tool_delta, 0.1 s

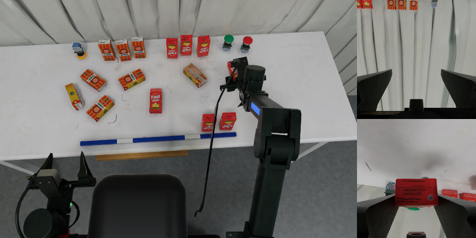R 236 862 554, -5 63 77, -98 12 -16, 46. L -308 675 177, -4 2 100, -100 4 -4, 84. Camera 927, 0 92 39, 100 0 0

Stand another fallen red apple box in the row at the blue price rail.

R480522467498501479482 L500500500
